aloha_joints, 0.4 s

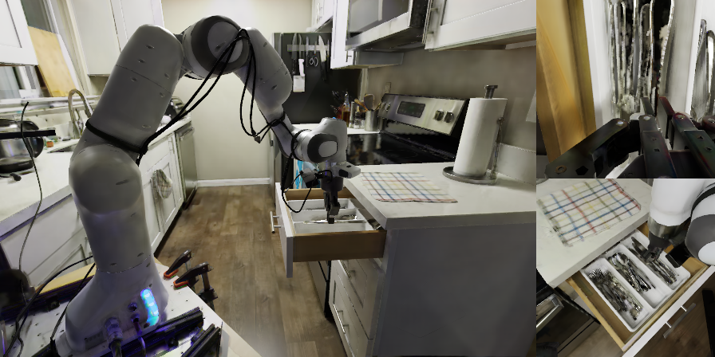R joints -11 32 -4 -110 0 141 33, 601 -163 -89, -3 -4 -100, 72 70 -4, 11. Camera -127 -564 367, 68 65 -35, 69 -73 -2
[-0.186, 0.555, -0.065, -1.921, -0.008, 2.462, 0.574, 0.12]

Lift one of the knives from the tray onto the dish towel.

[-0.201, 0.309, -0.041, -2.166, 0.025, 2.480, 0.507, 0.00]
